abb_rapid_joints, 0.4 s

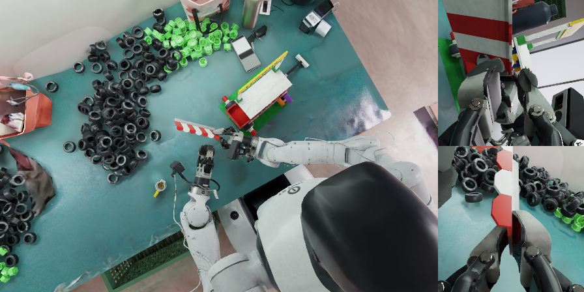R joints -68 -68 22 -87 -80 21 -13, 392 104 165, 72 69 4, 66 -70 28, 3. L joints 115 -69 -86 -111 4 -22 -24, 348 147 208, 77 -64 -5, -19 -30 94, 13. Camera 296 130 1265, 4 -2 -100, -48 -88 0
T_ROB_R: MoveAbsJ [-67.9,-68.2,22.2,-86.5,-80.2,20.9,-12.8], vmax, fine, tool0;
T_ROB_R: g_MoveTo 3.0;
T_ROB_L: MoveAbsJ [114.5,-69.4,-86.5,-111.2,3.7,-22.1,-24.1], vmax, fine, tool0;
T_ROB_L: g_MoveTo 13.1;

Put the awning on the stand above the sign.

T_ROB_R: g_MoveTo 0.0;
T_ROB_L: MoveAbsJ [117.0,-68.5,-88.0,-112.1,2.7,-23.6,-24.2], vmax, fine, tool0;
T_ROB_L: g_MoveTo 13.9;
